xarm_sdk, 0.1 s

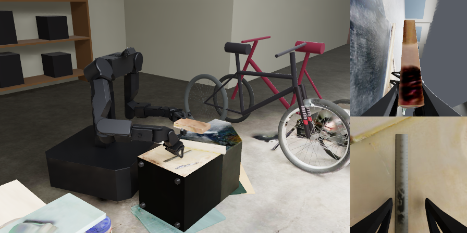R 477 -213 18, 24 40 -89, 88 -48 2, 48. L 414 74 104, 74 -67 0, 1 0 100, 31. Camera 982 -1671 802, -32 88 -34, 94 34 0
right.set_servo_cartesian([476.6, -213.4, 17.8, 178.5, -27.7, 62.2])
right.set_gripper_position(410)
left.set_servo_cartesian([413.7, 74.2, 104.1, 90.2, 0.4, 48.0])
left.set_gripper_position(261)

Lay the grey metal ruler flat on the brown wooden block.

right.set_servo_cartesian([471.9, -204.3, 11.8, 179.7, -28.0, 62.3])
right.set_gripper_position(417)
left.set_servo_cartesian([413.6, 74.3, 103.9, 90.3, 0.4, 48.0])
left.set_gripper_position(0)
